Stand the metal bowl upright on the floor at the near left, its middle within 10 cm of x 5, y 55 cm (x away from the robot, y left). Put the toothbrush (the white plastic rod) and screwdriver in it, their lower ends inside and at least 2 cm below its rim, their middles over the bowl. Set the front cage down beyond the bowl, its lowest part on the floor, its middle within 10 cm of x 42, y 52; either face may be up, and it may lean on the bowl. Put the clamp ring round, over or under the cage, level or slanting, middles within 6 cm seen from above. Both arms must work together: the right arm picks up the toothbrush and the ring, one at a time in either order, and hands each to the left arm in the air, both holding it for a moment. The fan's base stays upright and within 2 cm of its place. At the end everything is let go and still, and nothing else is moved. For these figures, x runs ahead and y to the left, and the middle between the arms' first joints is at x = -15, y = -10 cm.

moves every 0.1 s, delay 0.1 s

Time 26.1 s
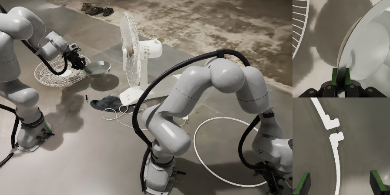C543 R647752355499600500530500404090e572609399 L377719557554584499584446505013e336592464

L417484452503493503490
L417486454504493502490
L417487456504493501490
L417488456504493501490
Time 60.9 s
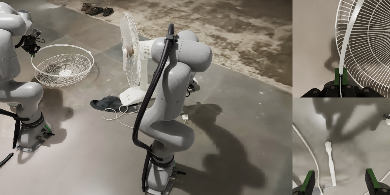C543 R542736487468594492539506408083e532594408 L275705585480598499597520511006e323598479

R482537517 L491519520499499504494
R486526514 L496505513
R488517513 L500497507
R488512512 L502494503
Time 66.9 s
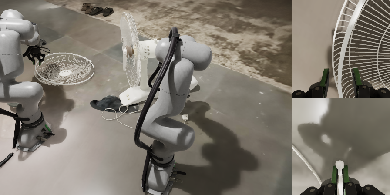C543 R536751491466594492538505408011e537601421 L272726592476597497596524513040e322608493

R505482494 L519458492500502499500
R508471491 L533441483500504499500
R509459485 L557440460501509497500
R509451478 L576447439502514495500
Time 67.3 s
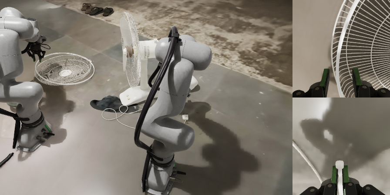C543 R537748491467594493538506408011e536600419 L276717593477597499597523511040e323605488

R505446469498500501490 L588458419502518495500
R501444461 L593464407502520495500
R496442452497501500490 L593467403503520495500
R493440445497502500490 L591468404505521495500
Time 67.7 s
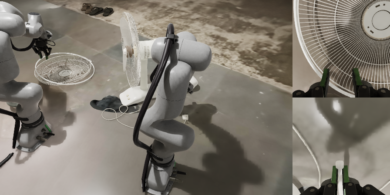C543 R538734484466594492538506408011e530593405 L306702576485599504599515494040e327592463

R490439440497502500490 L588470405506521495500
R488439438497503500490 L587471406506521495500
R484440439498504499490 L587472408506520494500
R481441440498505499490 L587473408506520493500
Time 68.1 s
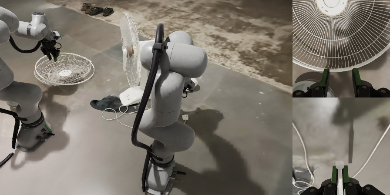C543 R535721471466594491538505408011e521588388 L331694556491599510596511476040e327588438

R477443442498505499490 L586474408505520493500
R474445444498505499490 L584475409505519493500
R470448448498505499490 L582478409505519493500
R466450451499505499490 L580480411505518492500
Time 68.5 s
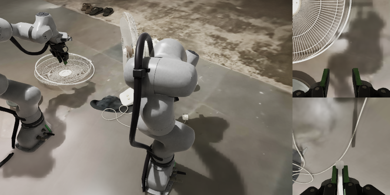C543 R529707456466593490536503407011e509590365 L360685533501599516590506457040e320593413

R460453455499505498490 L578483411505517492500
R456456457499505498490 L577485412505516493500
R453458459499504498490 L576488412505516493500
R451460460498504498490 L575490413504516493500
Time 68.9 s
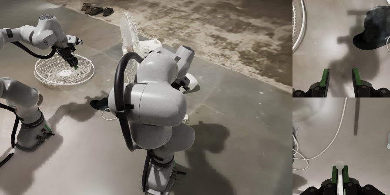C543 R518695445465593490534502406011e500599344 L387678509512597519579502439040e309601400

R452462462498504497490 L573492414504515494500
R454463463498505497490 L573494416503515494500
R464470469498505497490 L575494418504515493505
R473476475498504498490 L578493419503515493505
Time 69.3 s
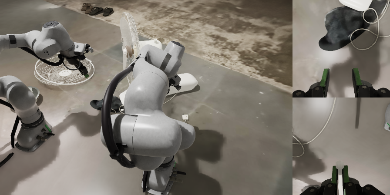C543 R502684435466594490533502405011e496611327 L414674479523595520564501423041e300605399

R484485482498504498490 L581494419503515493505
R491490487498503499490e491514492 L583495419502515493500
R495493491497503499490e491508497 L585496419501515494500
R497494492497503499490 L586496418501515494500
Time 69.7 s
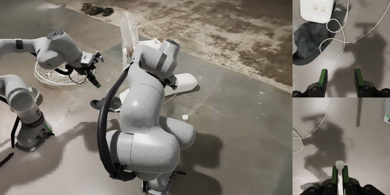C543 R499681432467594492532503405011e495617321 L438672454534592521549501413045e303601404

R498494493496503499490 L587496418500515494500
R499494493496503499490 L588496417500515494500
R499493495497502499490 L574496435500512496500
R500493498 L560496452500508497500
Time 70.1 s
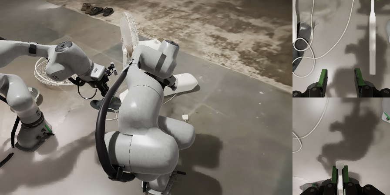C543 R498681430467594490531501405011e494618321 L459671431542589516535501406045e314596408

R500494500 L539496476500504498500
R500496501 L523497492
L512498501
L506499504
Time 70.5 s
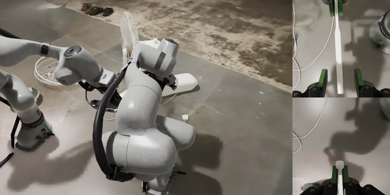C543 R498680430467594490530500404011e493619321 L470670421544589512528499404045e324593412

L503499504502498499500
L502499503
L501499502
hold
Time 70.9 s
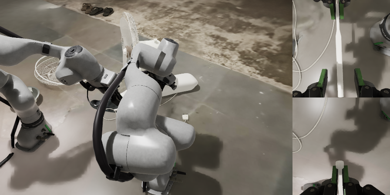C543 R498679430467594490530500404011e493618321 L471670421545588514529500404045e325592413

hold
hold
hold
hold
hold
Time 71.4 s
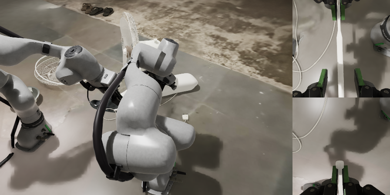C543 R498680430467594489530499404011e493618321 L471669422545588514530500404045e325592413

hold
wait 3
L502505501
L504509502
L509520504500500500489
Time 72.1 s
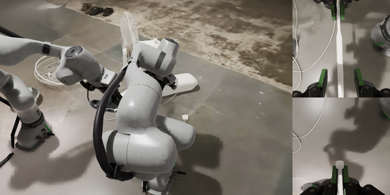C543 R498680430467594489530499404011e493618322 L471670422545588514529500404045e326592413

L513528506500500500489
L514531506499500500491
L513531506
L509524504
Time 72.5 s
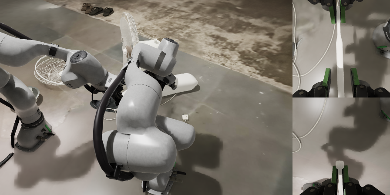C543 R498680430467594489530499404011e493618322 L475676423545588514529501404034e331591415

L505518503
L502511501
L500506501
L498503501
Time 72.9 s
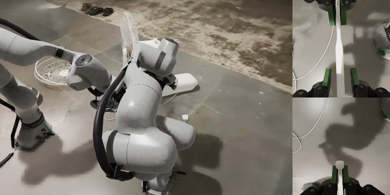C543 R498680430467594489530499404011e493618322 L478681424545588513529499404034e336591419

L498502501
L498502501
L498502502
L498502502501499500465
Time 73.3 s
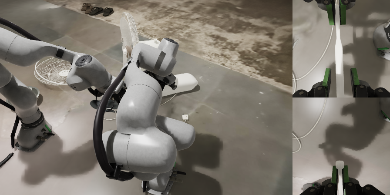C543 R498680430467594489530499405011e493618322 L478681424545588513529499404034e336591419

L498502502501499500465
L498501502501500500468
L498500501501500500478
L499499501501500500488
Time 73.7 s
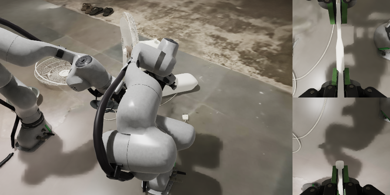C543 R498680430468594489530499405011e493618322 L477682424545588513529499404012e336591419

L499499501501500500488
L499499501501500500488
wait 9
R500501500500501500539
R500501500500501500539
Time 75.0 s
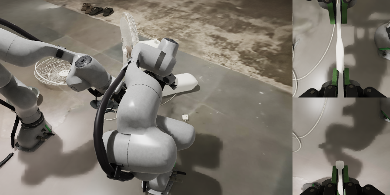C543 R498679430468594489530499405011e493618322 L477682424545588514529500404011e336591418

R500501500500501500538
R500501499500500500529
R500500499500500500520
R500500499500500500512
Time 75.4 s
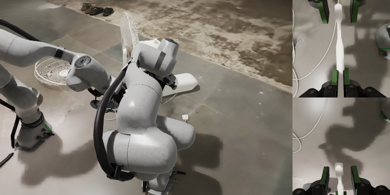C543 R498680430468594489530500405042e493618322 L477681424545588515529501404011e336591418

hold
hold
hold
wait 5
R501495500
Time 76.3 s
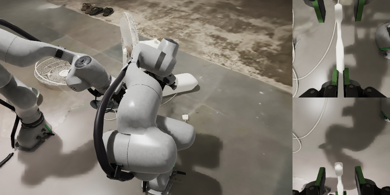C543 R498680430468594489530499405050e493618322 L477682424545588515529501404011e336591418

R503490500
R509480502 L494499499
R514469503 L488500498
R522464503499500501511 L469500503
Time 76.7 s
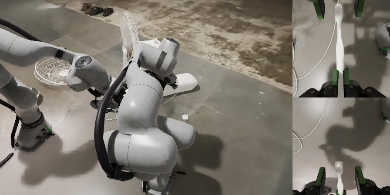C543 R500678431468594491530500404050e493618322 L477682424545588514530500404011e335591418

R528464503498500501511 L451502509499499501490
R535468503497499501522 L435500529500498502490
R540472503497498502513 L427497546501496502490
R541476503497498502524 L422494560501495503490
